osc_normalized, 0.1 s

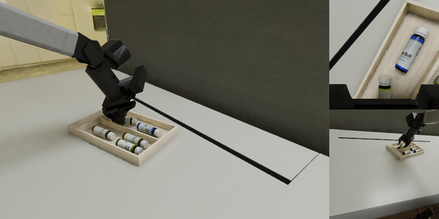R 595 78 27, 48 -9 -87, -67 -68 -30, 37. Camera 308 -485 349, 57 70 -43, 77 -64 -1

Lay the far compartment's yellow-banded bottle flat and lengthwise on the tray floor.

[0.000, 0.000, 0.000, 0.000, 0.000, 0.000, -0.04]
